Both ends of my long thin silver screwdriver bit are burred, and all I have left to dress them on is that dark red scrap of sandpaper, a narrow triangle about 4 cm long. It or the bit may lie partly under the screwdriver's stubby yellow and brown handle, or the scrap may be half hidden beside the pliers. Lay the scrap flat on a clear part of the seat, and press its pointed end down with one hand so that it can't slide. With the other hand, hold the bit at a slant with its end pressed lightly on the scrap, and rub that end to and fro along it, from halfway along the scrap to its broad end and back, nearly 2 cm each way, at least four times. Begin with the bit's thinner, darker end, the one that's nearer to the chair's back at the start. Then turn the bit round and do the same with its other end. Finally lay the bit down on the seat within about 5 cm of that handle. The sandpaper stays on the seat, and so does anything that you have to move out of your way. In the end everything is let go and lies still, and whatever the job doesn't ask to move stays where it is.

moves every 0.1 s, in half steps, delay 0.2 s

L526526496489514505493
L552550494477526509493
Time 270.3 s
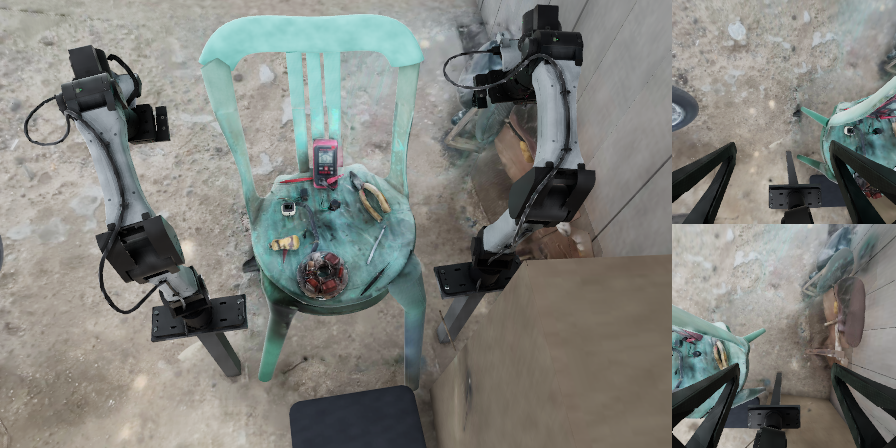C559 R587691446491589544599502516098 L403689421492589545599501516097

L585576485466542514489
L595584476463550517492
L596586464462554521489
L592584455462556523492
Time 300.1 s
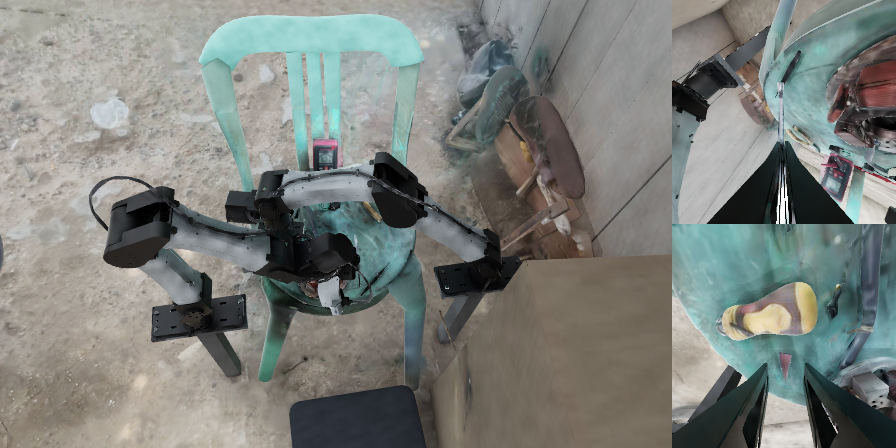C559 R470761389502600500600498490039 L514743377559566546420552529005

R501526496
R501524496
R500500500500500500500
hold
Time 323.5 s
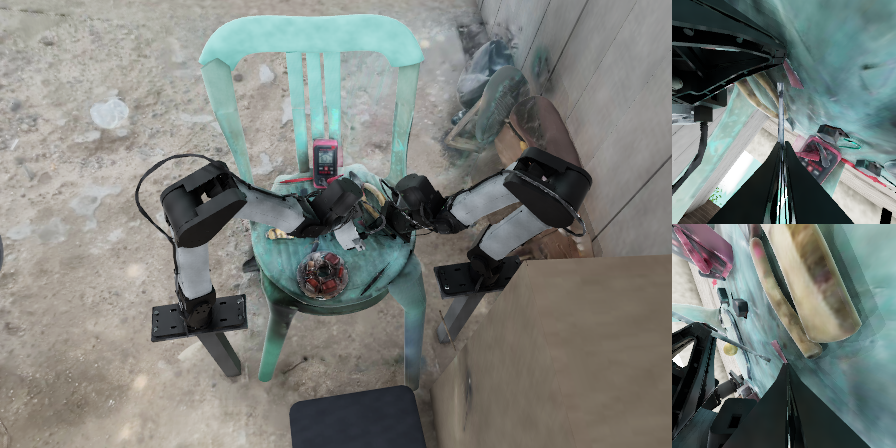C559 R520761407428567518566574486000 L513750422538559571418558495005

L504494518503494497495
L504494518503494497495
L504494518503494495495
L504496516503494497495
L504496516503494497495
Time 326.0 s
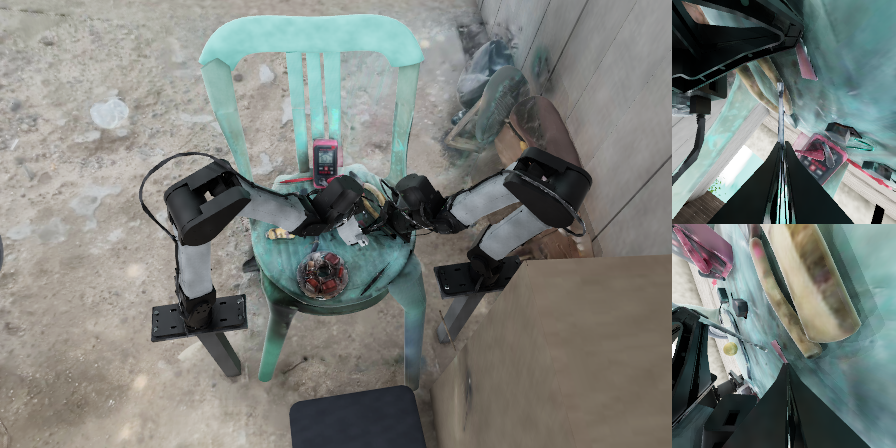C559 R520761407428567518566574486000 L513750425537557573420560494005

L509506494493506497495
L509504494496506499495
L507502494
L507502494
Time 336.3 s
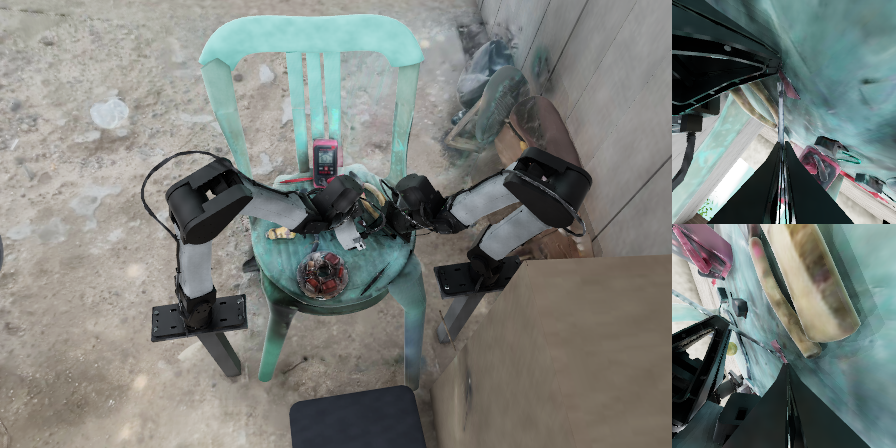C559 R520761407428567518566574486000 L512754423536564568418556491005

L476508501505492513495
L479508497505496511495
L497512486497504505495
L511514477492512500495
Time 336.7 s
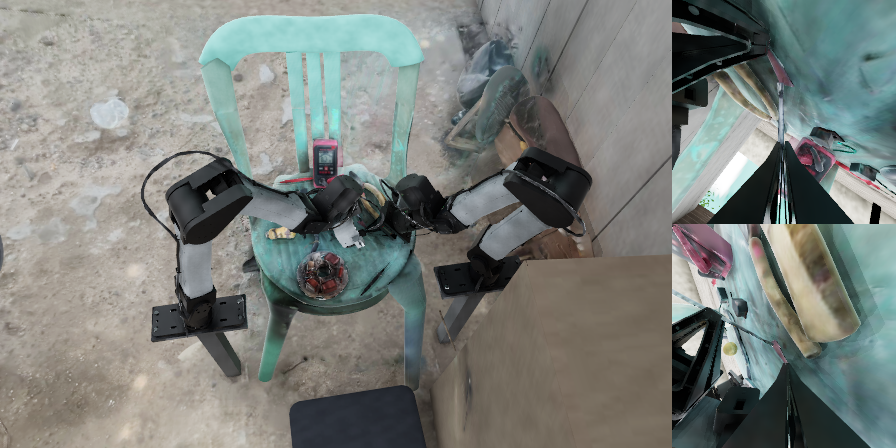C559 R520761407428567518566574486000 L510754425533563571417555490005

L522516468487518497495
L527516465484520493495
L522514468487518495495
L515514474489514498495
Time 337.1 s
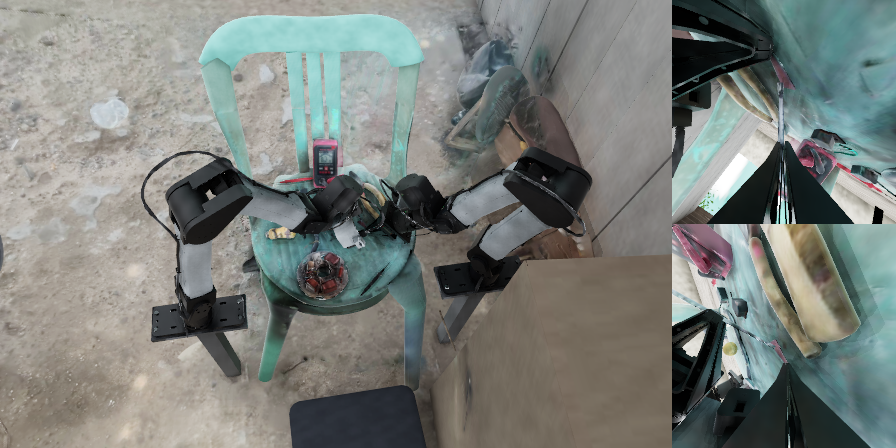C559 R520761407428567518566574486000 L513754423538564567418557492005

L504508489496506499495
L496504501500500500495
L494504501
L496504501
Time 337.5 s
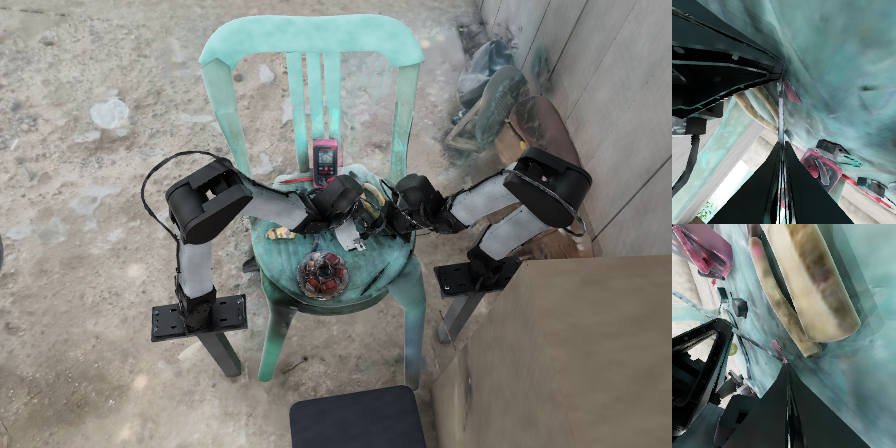C559 R520761407428567518566574486000 L514754421541565564419558493005

L496504499
L496504499
L496504499
L496504499
L496504499
L496504499
L496504499
L496504499
L496504499
L495506497
L495506497
L495506497
L495506497
L495506497
L495504497
L498502498
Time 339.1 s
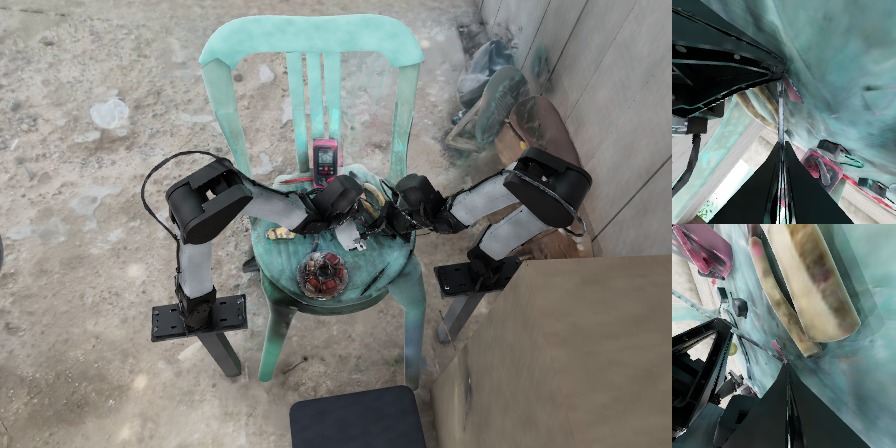C559 R520761407428567518566574486000 L514754421541565564419558493005

L496504499
L496504499
L496502499
L496502499
L496502499
L496504499
L496502499
L479480490484476485495
L461456482468452466495
L450440487457432446495
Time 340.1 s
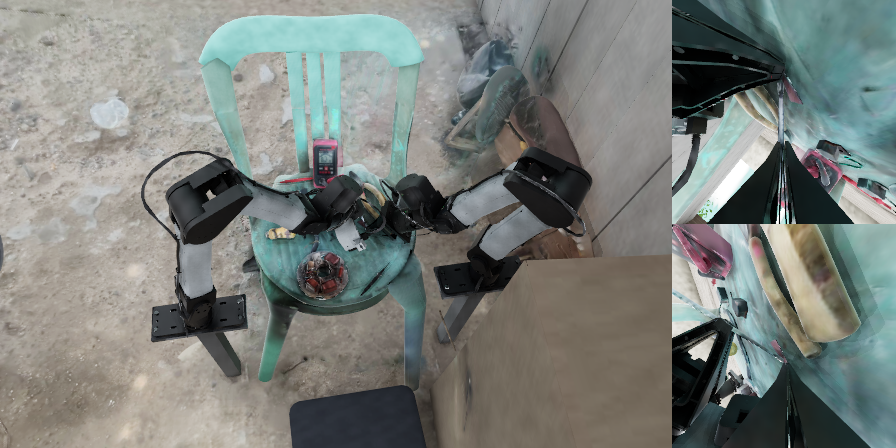C559 R520761407428567518566574486000 L514755421541565564420559491005

L450424497455420430495
L452438505452414423495
L450460505450412423495
L456472504449412419495
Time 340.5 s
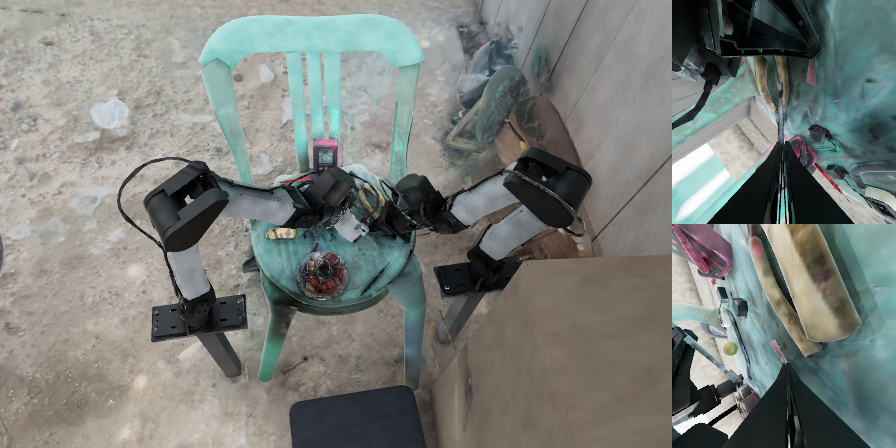C559 R520761407428567518566574486000 L508744422537565566449574456005

L462470506452412416495
L475468508455412410495
L484464512460412406495
L498466511461416400495
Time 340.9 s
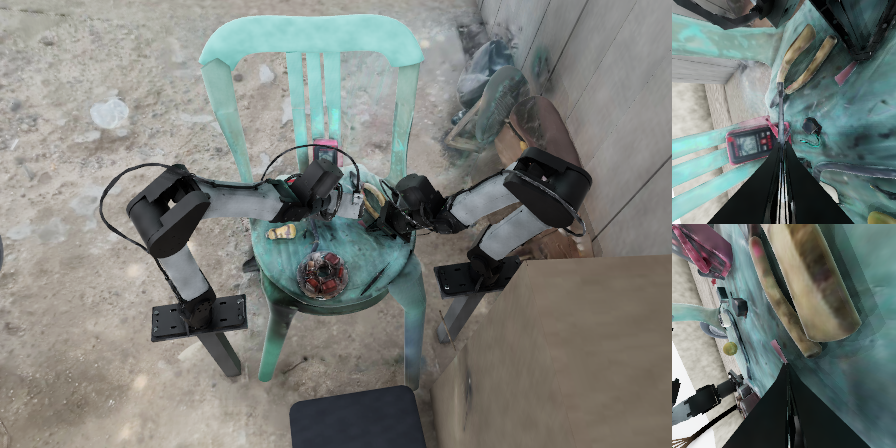C559 R520761407428567518566574486000 L501741424533567567502570429005

L509464514466416397495
L524460517469420390495
L535458519472422385495
L546462514474426383495
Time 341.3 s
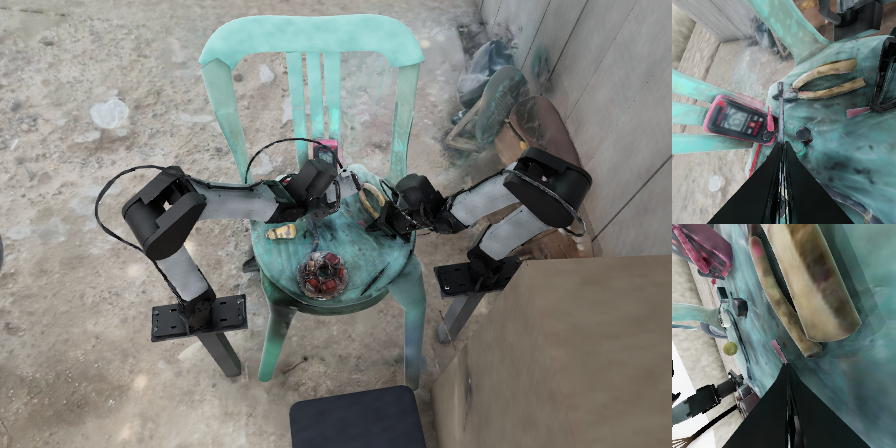C559 R520761407428567518566574486000 L501740425534565567557543430005

L554472510474428383495
L560482503471436381495
L560482501470438378495
L557492499470446386495
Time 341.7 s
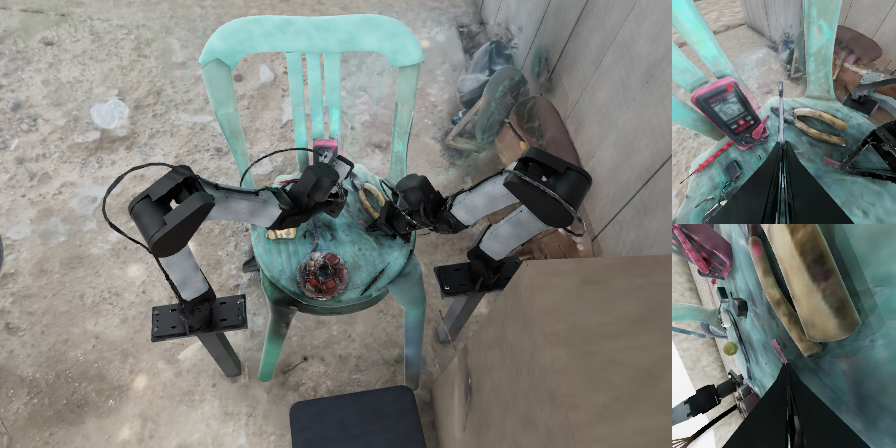C559 R520761407428567518566574486000 L508740426542555572589489456005

L557498497472454394495
L541518501479468427495
L525534503485478454495
L513516505494486473495
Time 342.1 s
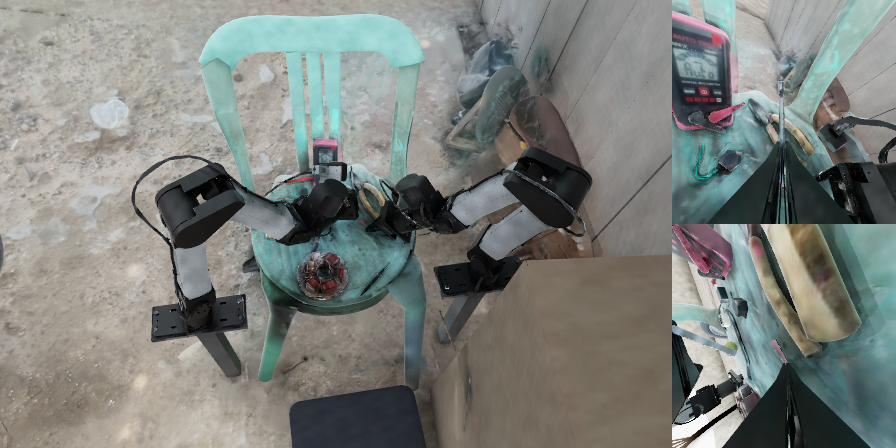C559 R520761407428567518566574486000 L515746425548548574583448479005

L507496505500490482495
L507480503503492487495
L507480503504494491495
L504484501505496495495
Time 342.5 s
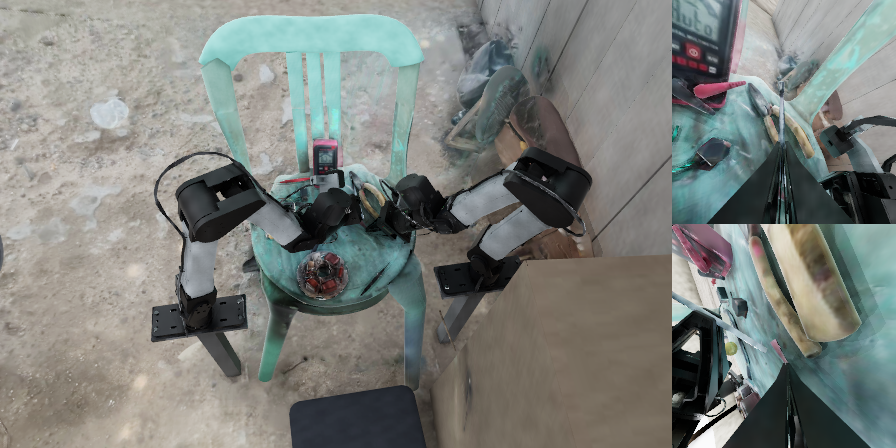C559 R520761407428567518566574486000 L515749426549547574580442484005

L504484501505496495495
L504486501505496495495
L504486499503498495495
L504488499
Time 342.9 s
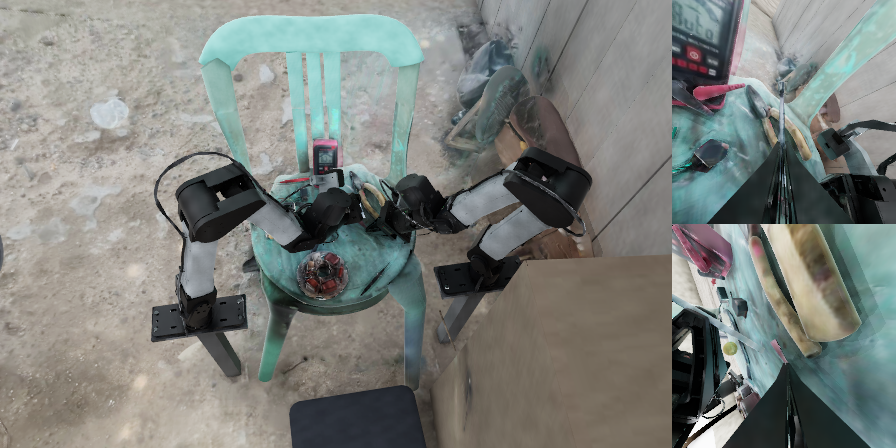C559 R520761407428567518566574486000 L515748426549546575580441484005

L504490499
L504490499
L504488499
L504490499
L504490499
L505490497
L505490497
L504490499
L504490499
L504490499
L505490497
L504490499
L504490499
L504490499
L504490499
L504490499
L506496499500502498495
R498498500 L508502498497504497495
L510504498497506497495
L512508497495510495495
L512512497493512495495
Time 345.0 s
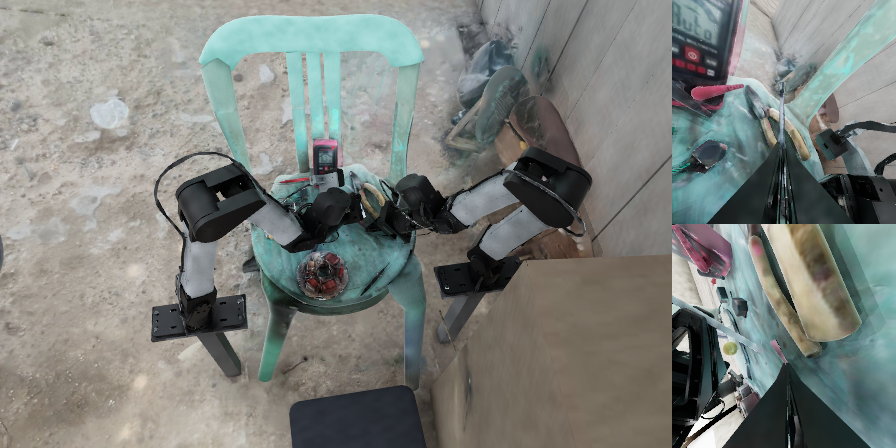C559 R520761407428567518566574486000 L516748426550546573578440483005

L508512500493508497495
L504508501496506499495
L504506499
L502504502
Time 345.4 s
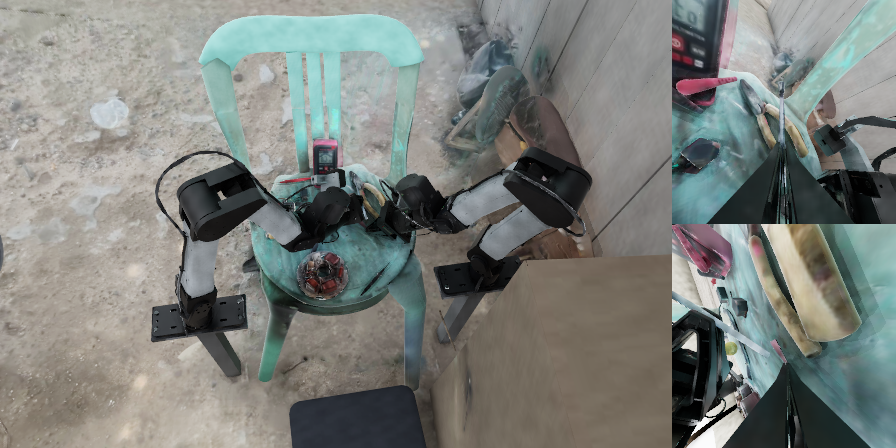C559 R520761407428567518566574486000 L517749425553547571577439482005

L500504502
L500504502
L501502504
L499502504
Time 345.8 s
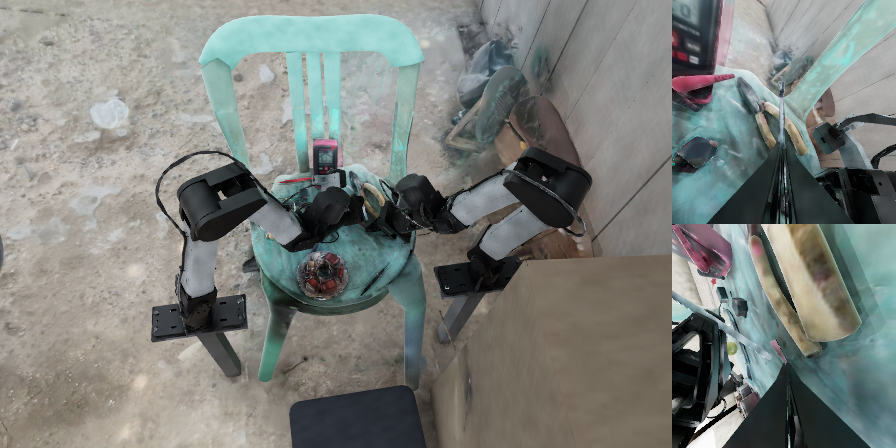C559 R520761407428568518566574485000 L518750425554547570577439482005

L499504504
L499504504
L501502504
L501502504
L500502502
L501502504
L499502504
L501502504
L499502504
L501502504
L500502502
L501502504
L501502504
L499502504
L500502502
L500502502
L499502504
L497508503498498502495
L495514503499498504495
L493514504
L490516502497496507495
L488518503498496509495
L488516503498496509495
L486520503498494509495
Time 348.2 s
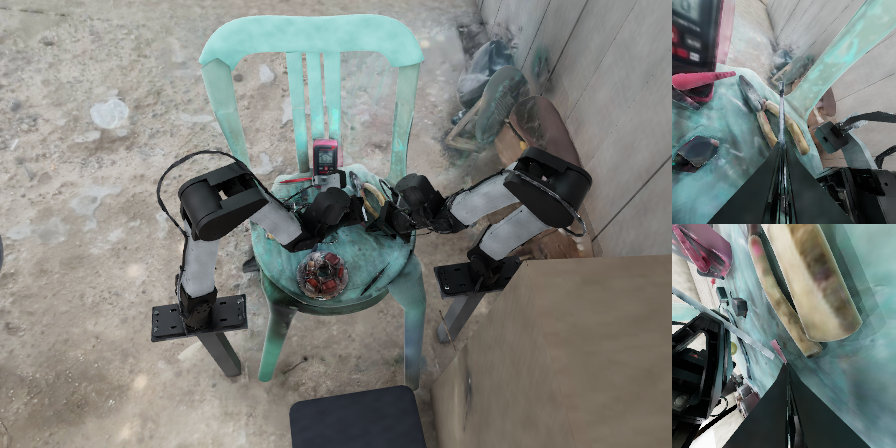C559 R520761407428568518566574485000 L517751425553548570578440482005

L484524502498494511495
L484524502496494511495
L485522499496496511495
L487520499496496511495
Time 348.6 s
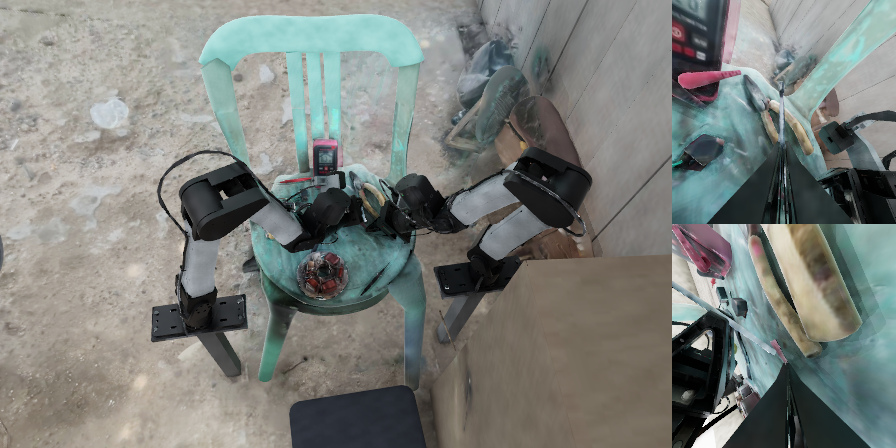C559 R520761407428568518566574485000 L516752425551549570579441483005

L487518499496496509495
L489518498496498509495
L489516498498498509495
L489516498498498509495
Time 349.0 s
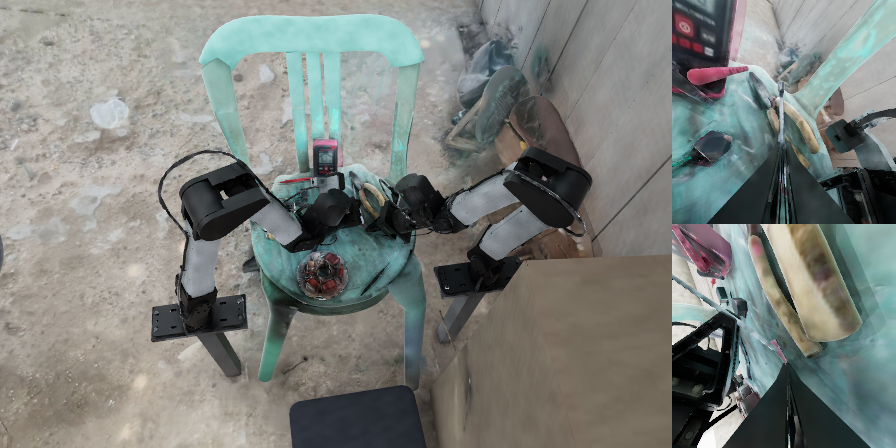C559 R520761407428568518566574485000 L515754425550552570581443485005

L489516498498498509495
L489518498496498509495
L487518499496498509495
L487520499496498509495
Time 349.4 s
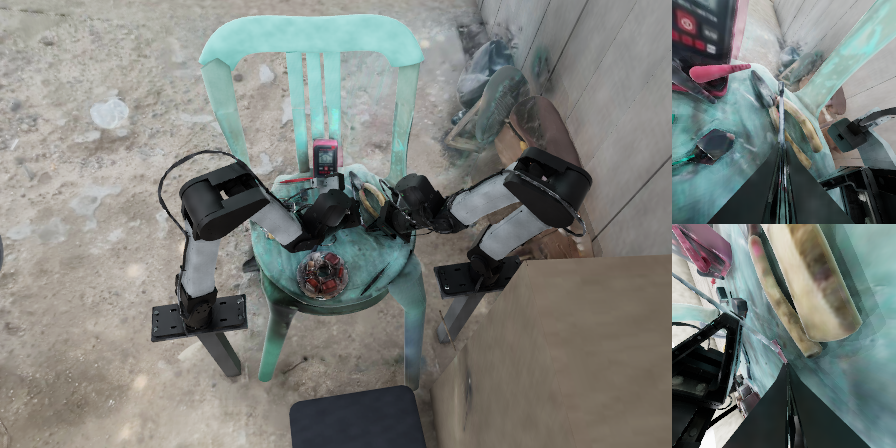C559 R520761407428568518566574485000 L515754425549552570581444485005

L500500500500500500495
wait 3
L507480503505500493495
R500500500 L512464506508500488495
L514456507509500486495
L514452507509502484495
L513448505509502484495
L513460503507502486495
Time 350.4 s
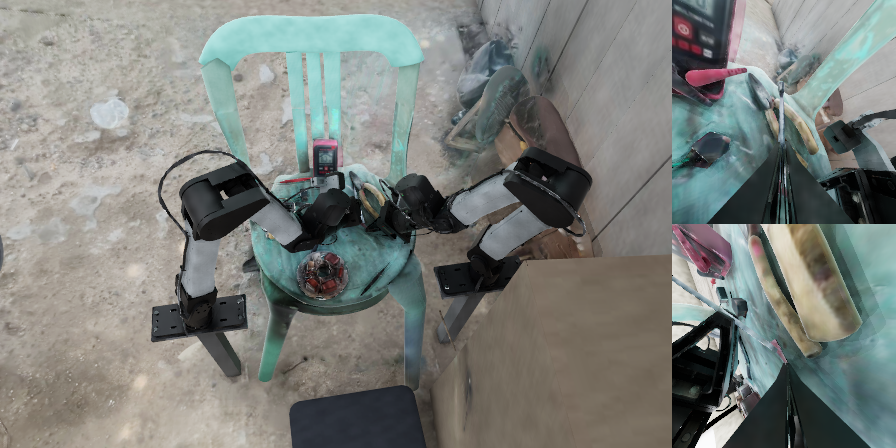C559 R520761407428568518566574485000 L516752425551549571579441484005

L509474502504502491495
L508488498501502496495
L506494499
L503500497
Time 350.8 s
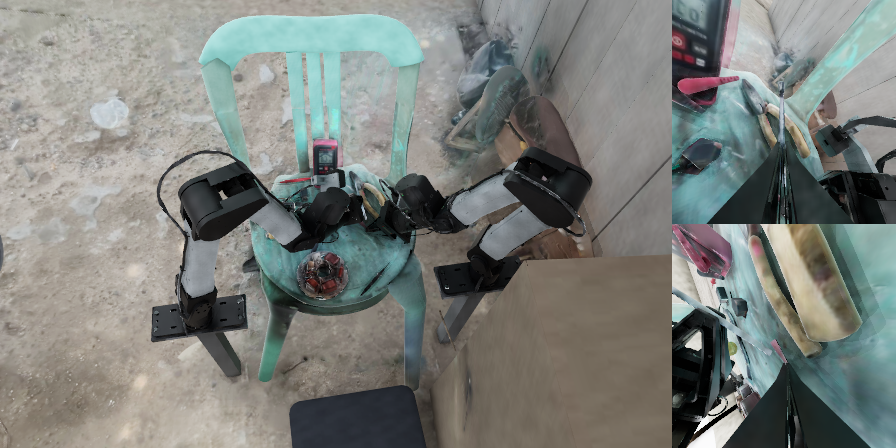C559 R520761407428568518566574485000 L517750426552547571578439483005

L503506497498502500495
L503510497
L503510497
L503510497
L503506497
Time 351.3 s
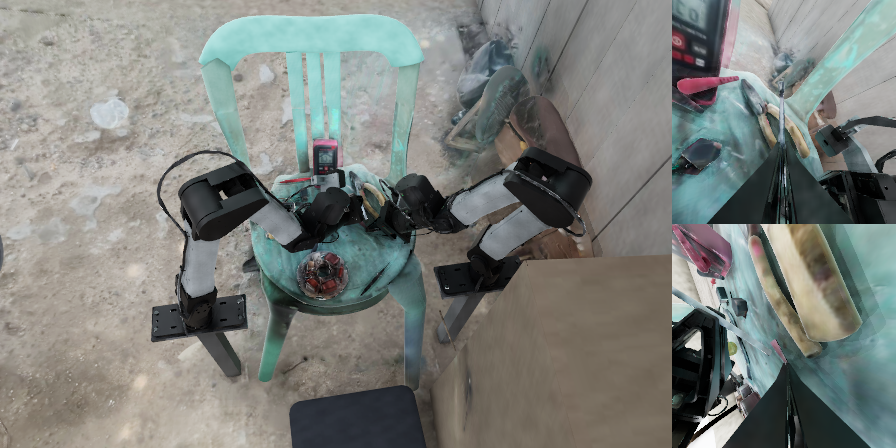C559 R520761407428568518566574485000 L517750426552547571578439483005

L503504497
L503504497
L503504497
L503504497
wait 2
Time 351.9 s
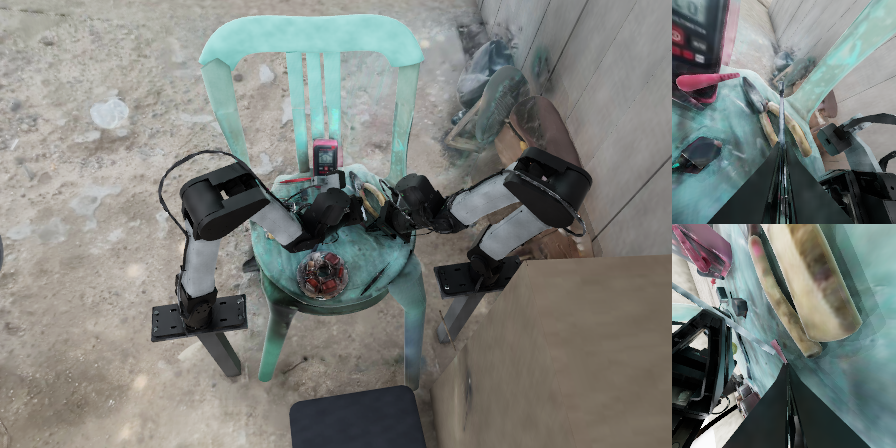C559 R520761407428568518566574485000 L517751425553547571578440483005

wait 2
L497502503500498502495
L492508502499498504495
L490508502499496506495
L488512503500496508495
L484516502498494511495
L482518502498492511495
L482518502498494511495
L484518502498494511495
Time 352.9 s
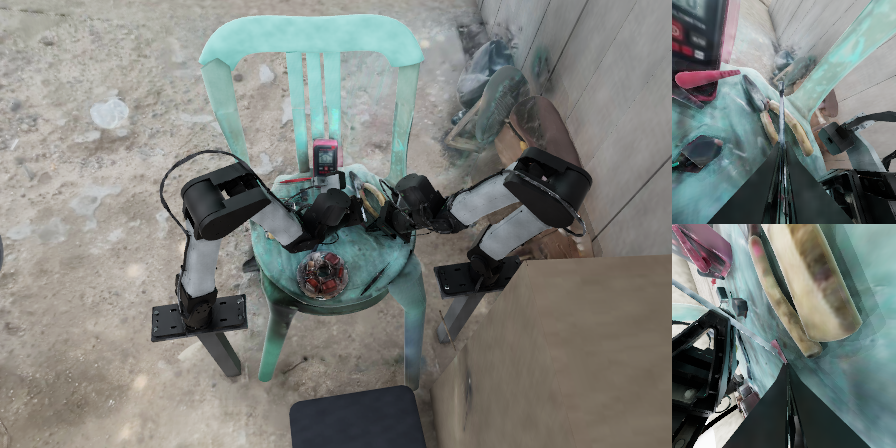C559 R520761407428567518566574485000 L517752425552548571578440483005

L484518502498496511495
L484518500496496511495
L484516500496496511495
L484516500496496511495
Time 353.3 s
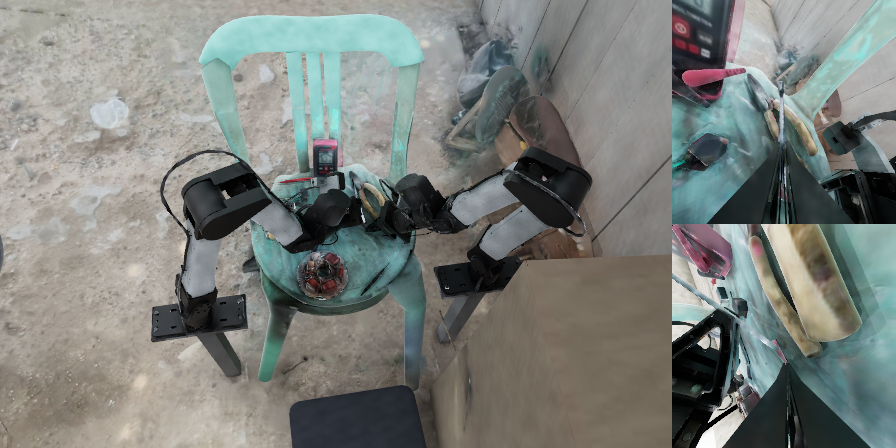C559 R520761407428567518566574485000 L516753425551549571579441484005

L485514499498496511495
L485514499498496509495
L485514499498496511495
L484516500496496511495
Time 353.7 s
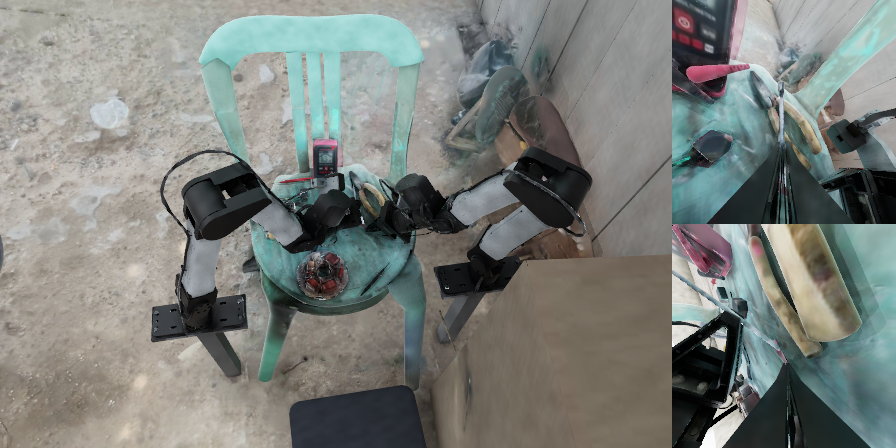C559 R520761407428567518566574485000 L516754425550551570580442485005

L483518498496496511495
L481520498497496513495
L481522496495496513495
L500500500500500500495
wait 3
R502502500 L502508491497504503495
R504504499500500498500 L505516485493508504495
R504504499 L510518479490512502495
R502504498 L512518479490514502495
R502504498 L508516482491512504495
R502504498 L503516485493508504495
R504504499 L489516496496498509495
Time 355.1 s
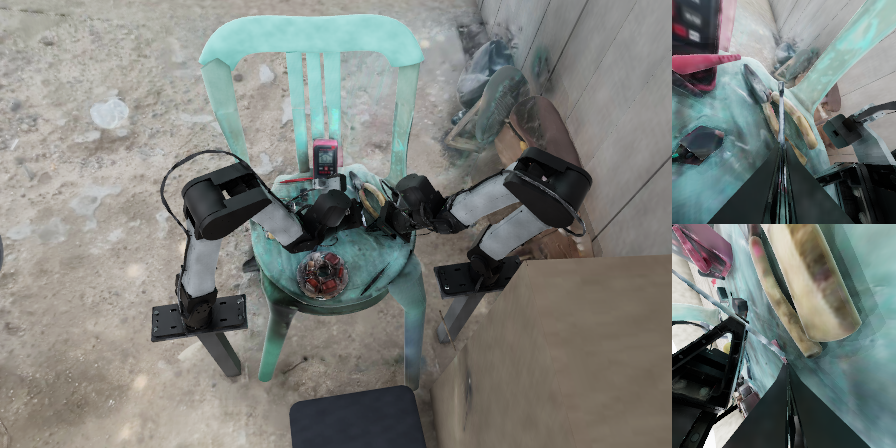C559 R520761407428567518566574485000 L518754423554552566578440482005

R504504499 L475516508501490514495
R502504500 L468514513504484516495
R502504500 L459514519506480517495
R504504499 L459514519506480517495
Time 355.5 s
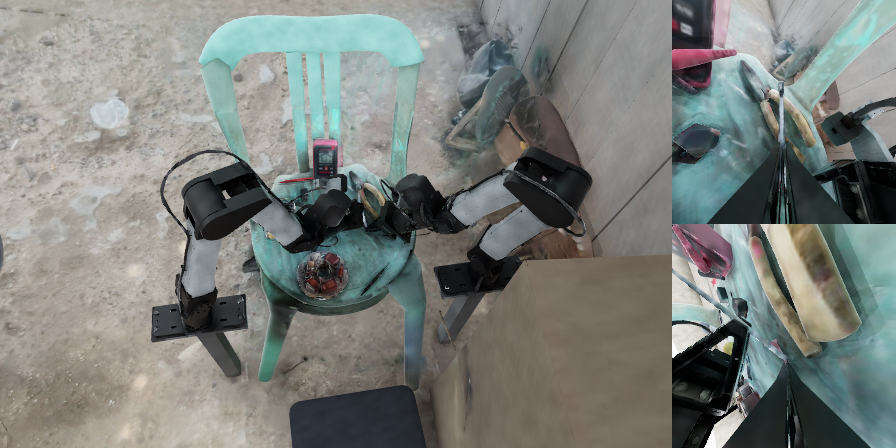C559 R520761407428567518566574485000 L517754424553551567579441483005

R504504499 L462514515504482518495
R502504498 L470514511504486516495
R502504498 L473516508501488514495
R502504498 L489516496498500511495
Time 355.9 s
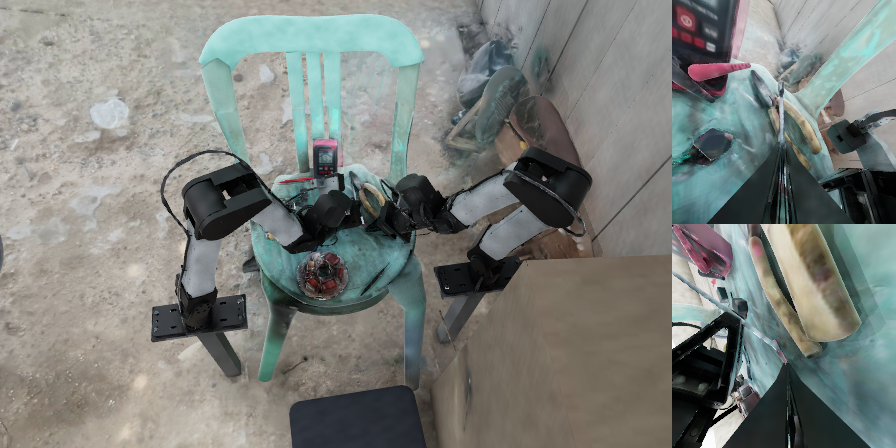C559 R520761407428567518566574485000 L515754425548551571581442486005

R504504499 L505516487493510506495
R502504500 L514516478490516502495
R504504499 L521518473488522501495
R502504500 L517518476488518503495
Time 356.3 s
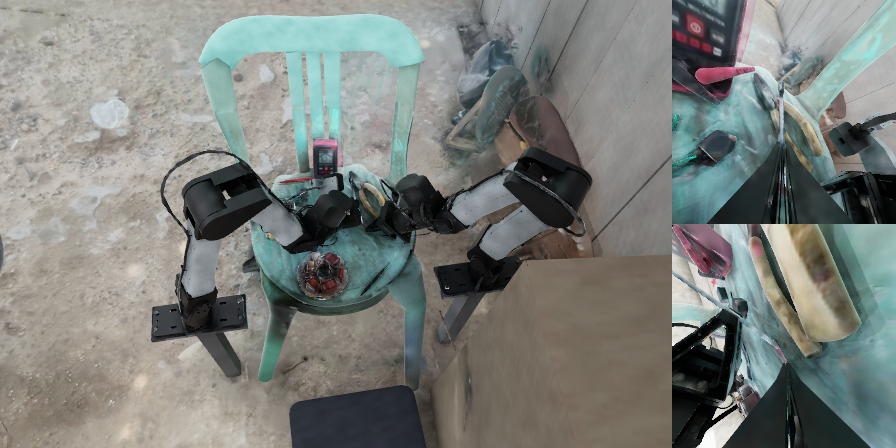C559 R520761407428567518566574485000 L516754425550551570580441485005

R504504499 L510516479491514504495
R502504498 L491516496498500509495
R502504498 L477516507501492514495
R502504498 L468514513504486516495
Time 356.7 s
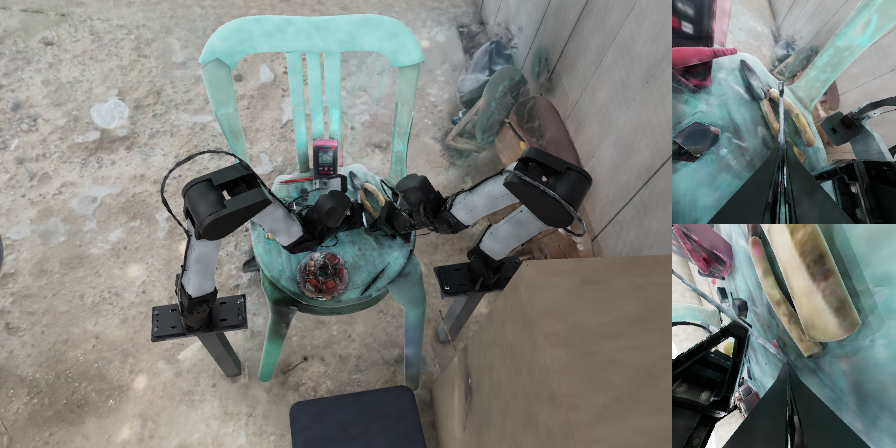C559 R520761407428567518566574485000 L518755423555552566578440483005

R504504499 L461514519506480519495
R504504499 L461514519506480519495
R504504499 L463514517506482517495
R502504498 L468514511504486518495
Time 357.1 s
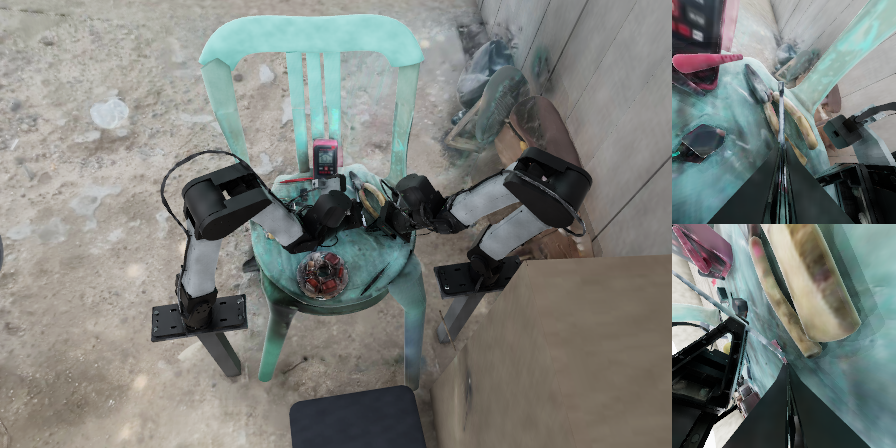C559 R520761407428567518566574485000 L516754424551551569579441485005

R502504498 L473514508504490516495
R502504498 L489516496498500511495
R502504500 L505516487493510506495
R502504500 L514516478491518504495
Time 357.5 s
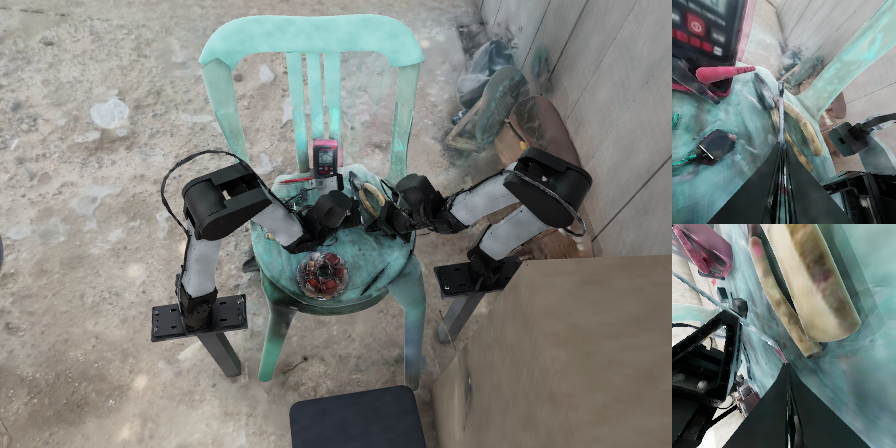C559 R520761407428567518566574485000 L515754426548551572581442487005

R502504500 L521518473488522503495
R502504500 L517516476490520502495
R502504500 L510516481493514504495
R502504500 L492516494498502511495
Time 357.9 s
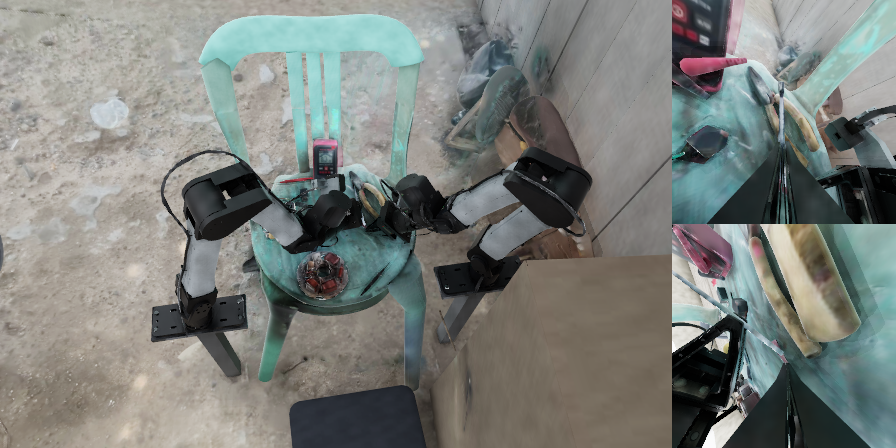C559 R520761407428567518566574485000 L518754423554552566578440484005

R502504500 L475516508502492516495
R502502498 L467514516506486517495
R502502498 L460512521508480519495
R502504498 L459514519506480519495
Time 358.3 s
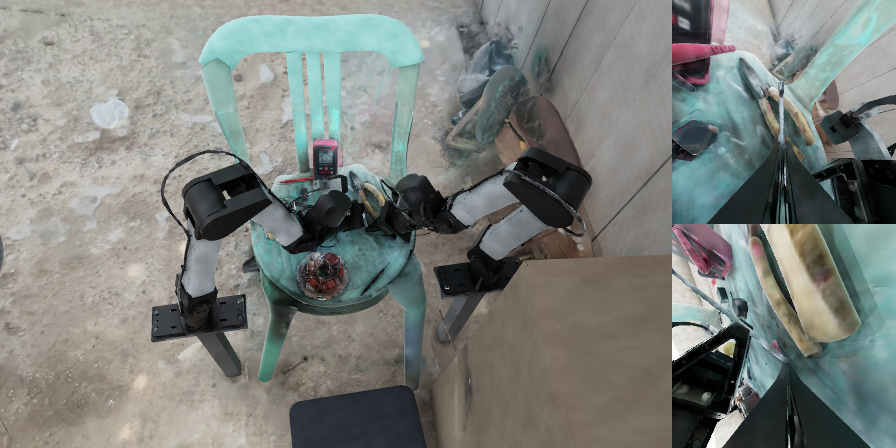C559 R520761407428567518566574485000 L517754423553552567578440484005

R502502500 L463514517506482519495
R502504500 L468514511504488518495
R502504500 L471514509504490516495
R502504500 L489516496498500511495
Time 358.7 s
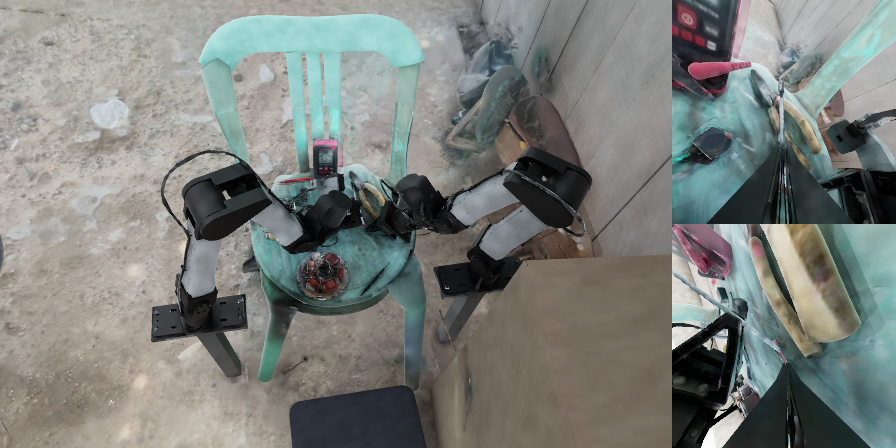C559 R520761407428567518566574485000 L515754425548551571580442487005

R502502500 L505516487493510506495
R502504498 L514516478491516504495
R502502498 L521518473488522503495
R502502498 L515516476490520502495
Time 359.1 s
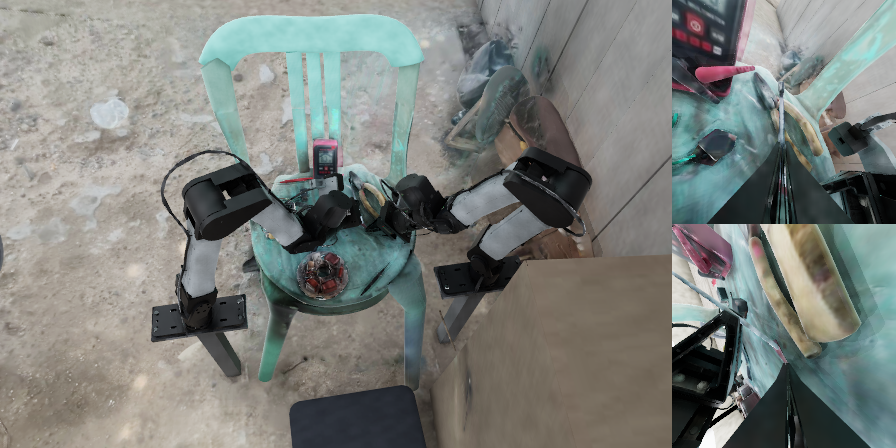C559 R520761407428567518566574485000 L516754425550551570580441486005

R504504499 L510516481491516504495
R502502500 L492516494498502511495
L475516508502492516495
R502504498 L465514516506484517495
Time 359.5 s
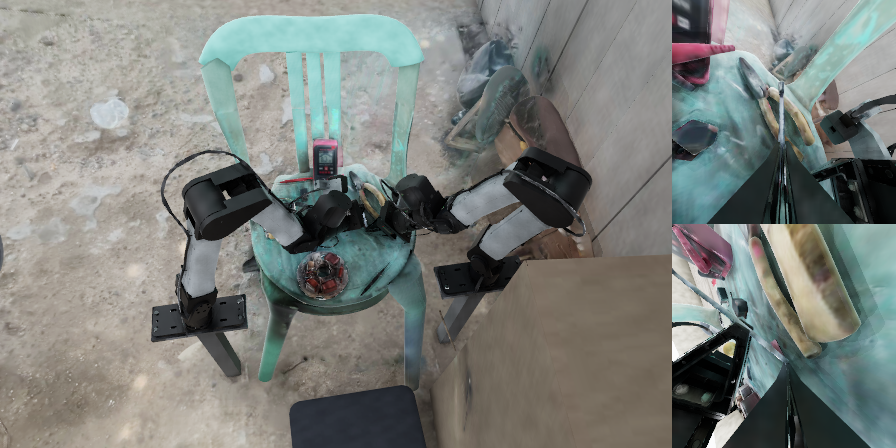C559 R520761407428567518566574485000 L518755422555552565577439483005

R502502498 L458514522508480519495
R502502500 L460512521508480519495
R504504499 L463514517506484519495
R502502500 L468514511504488518495
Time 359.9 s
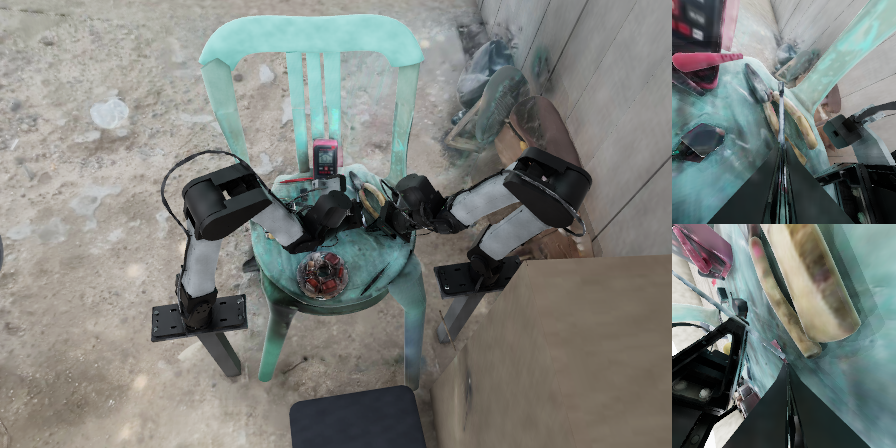C559 R520761407428567518566574485000 L516754424551551569579441486005

R502504498 L471514509502490516495
R502504498 L489516498498500511495
R502502498 L504516489493510506495
R502504500 L512516481491516504495
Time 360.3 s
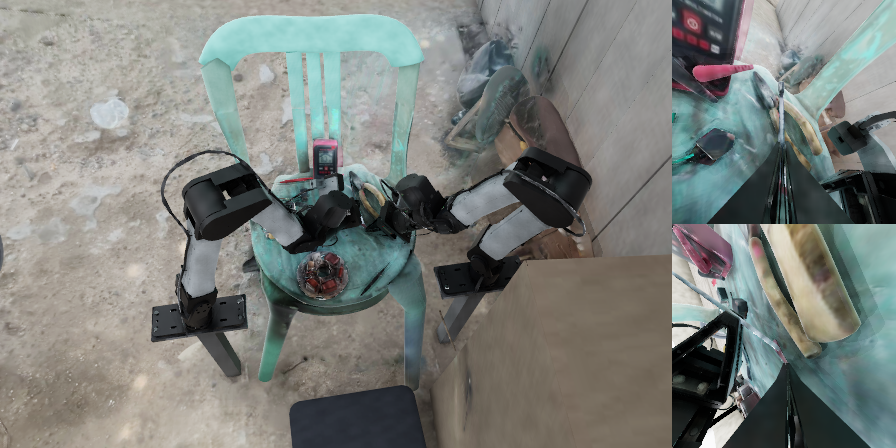C559 R520761407428567518566574485000 L515754425548551571580442487005

R504504499 L519516475488520503495
R502502500 L514516478491518504495
R502504498 L508516482493514504495
R502504498 L493516495496502509495
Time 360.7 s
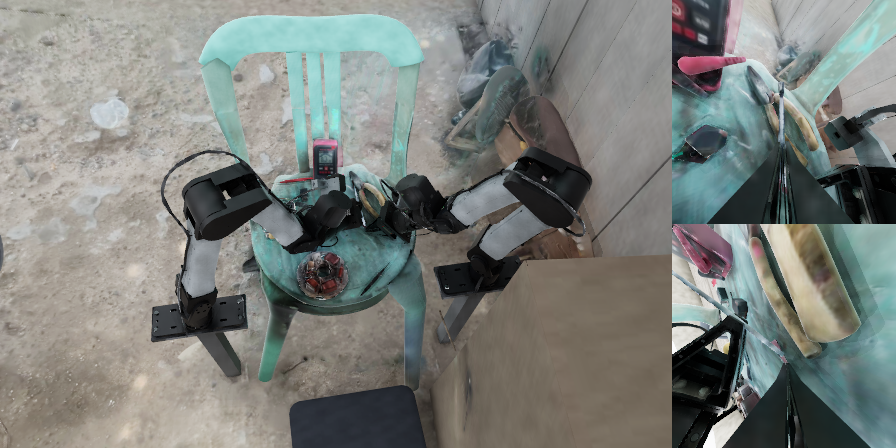C559 R520761407428567518566574485000 L518754423554552567578440484005

R502504498 L475516508501492514495
R502504500 L467514516506486517495
R502502500 L458514522508480519495
R502502500 L459512519506480519495
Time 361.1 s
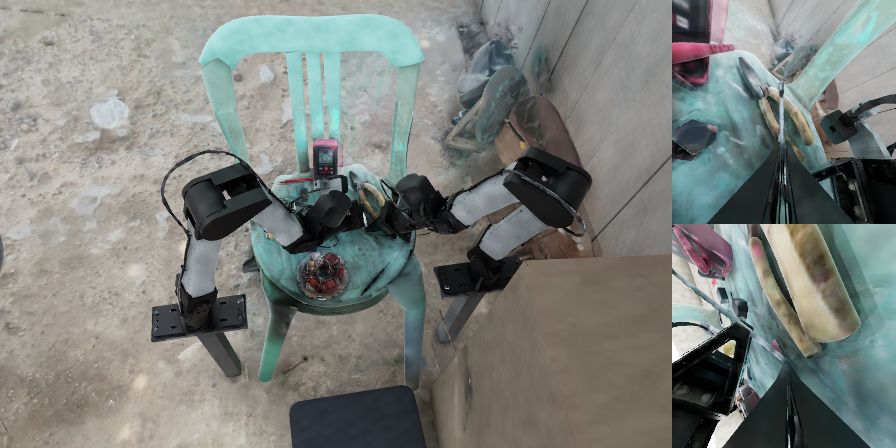C559 R520761407428567518566574485000 L517754423553552567578440484005

R502502498 L461514517506482519495
R502504498 L468514511504486518495
R502504498 L471514509504490516495
R504504499 L489516496498500511495
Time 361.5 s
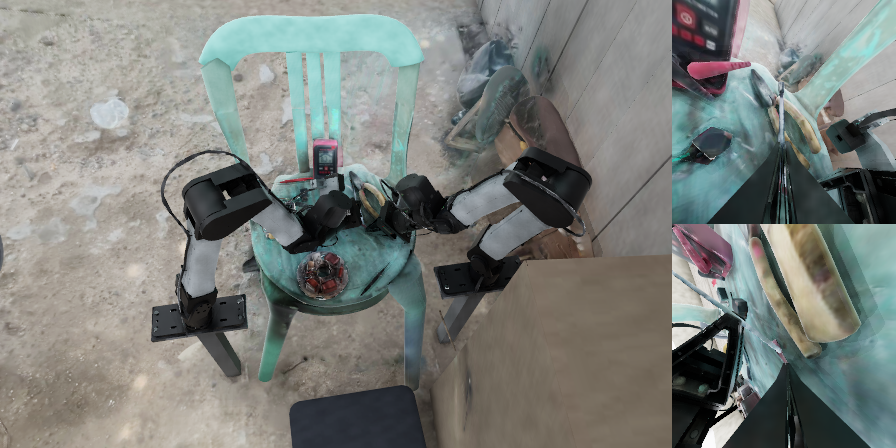C559 R520761407428567518566574485000 L515754425548551571580442487005

R504504499 L505516487493510506495
R504504499 L514516478491518504495
R502502498 L521518473488522503495
R501504496 L515516476490520502495
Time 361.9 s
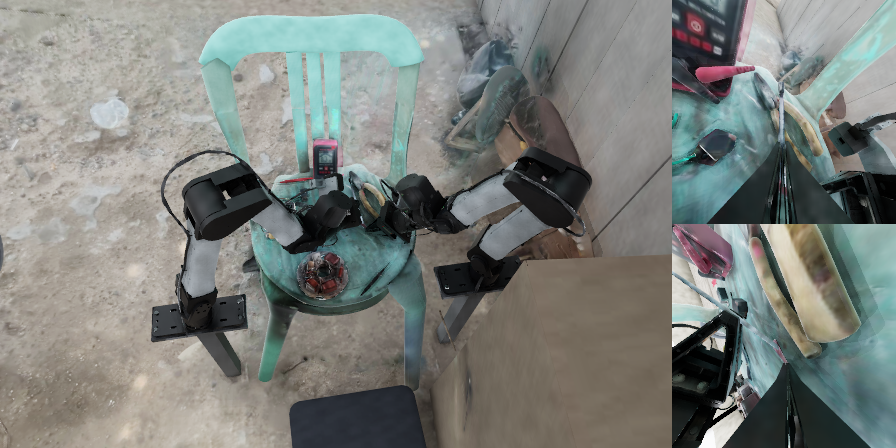C559 R520761407428567518566574485000 L516754425550551570580441486005

R502504498 L508516482493514504495
R502502500 L500510492497508505495
R500500500 L493506504501500506495
L491504504501498506495
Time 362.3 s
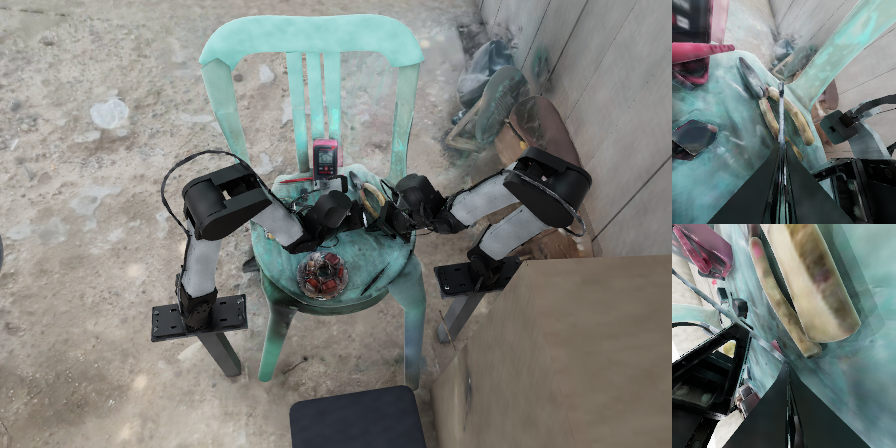C559 R520761407428567518566574485000 L519755422556552565577439483005

L491504504501498506495
L491506504501498506495
L491504504501498506495
L491506504501498506495
L491504504501498506495
L491506504501498506495
L491506506501498506495
